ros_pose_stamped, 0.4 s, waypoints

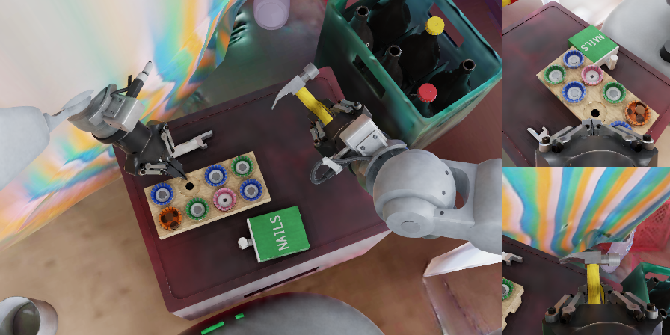R 440 -247 459, 72 7 -69, 33 -91 25, 18. L 422 -16 396, -38 -36 -85, -70 71 1, 0. Camera 136 -25 1389, 25 -10 -96, -36 -93 0
right_pose: {position: {x: 0.4399, y: -0.2473, z: 0.4586}, orientation: {x: 0.897, y: 0.208, z: 0.388, w: 0.051}}
right_gripper: {position: 0.0180}
left_pose: {position: {x: 0.4220, y: -0.0155, z: 0.3956}, orientation: {x: 0.365, y: -0.891, z: 0.097, w: 0.252}}
left_gripper: {position: 0.0000}

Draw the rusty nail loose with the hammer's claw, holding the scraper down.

right_pose: {position: {x: 0.4436, y: -0.2342, z: 0.4744}, orientation: {x: 0.769, y: 0.388, z: 0.495, w: 0.120}}
right_gripper: {position: 0.0000}
left_pose: {position: {x: 0.4230, y: -0.0128, z: 0.3926}, orientation: {x: 0.368, y: -0.890, z: 0.096, w: 0.251}}
